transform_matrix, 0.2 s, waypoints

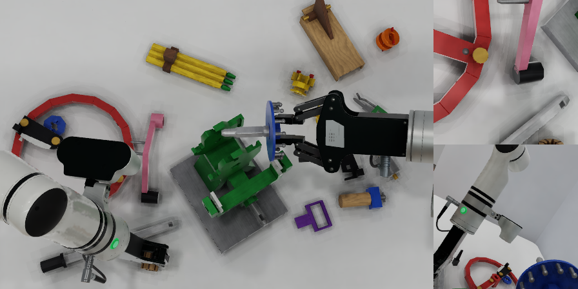R 375 -40 212, 24 93 -27, 85 -6 53, 17. L 267 147 19, -11 -27 -96, -27 -92 29, 23. Camera 165 64 935, 27 -3 -96, -11 -99 0
right matrix: -0.477 0.847 0.235 0.375 0.354 -0.060 0.933 -0.040 0.805 0.528 -0.271 0.212; gripper: 0.017
left matrix: 0.956 -0.274 -0.109 0.267 -0.293 -0.918 -0.266 0.147 -0.027 0.286 -0.958 0.019; gripper: 0.023

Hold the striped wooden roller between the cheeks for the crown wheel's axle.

right matrix: -0.476 0.847 0.236 0.374 0.359 -0.057 0.932 -0.040 0.803 0.528 -0.277 0.212; gripper: 0.000
left matrix: 0.955 -0.277 -0.109 0.267 -0.297 -0.916 -0.269 0.146 -0.025 0.289 -0.957 0.019; gripper: 0.000
